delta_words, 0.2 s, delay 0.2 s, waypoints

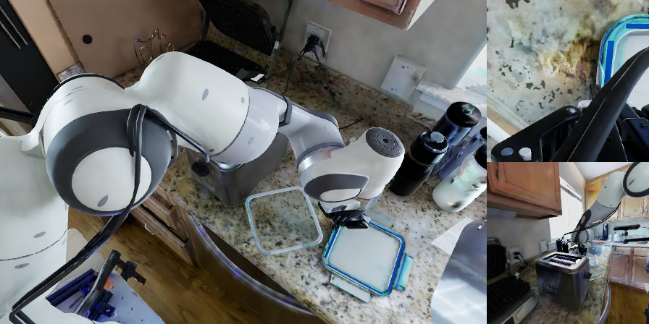R 240 762 336, 0 100 0, 86 0 -50, 2. Camera 790, 0 82 57, 100 0 0

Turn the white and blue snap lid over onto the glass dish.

R left 1 down 1 tipaway 0 close 2
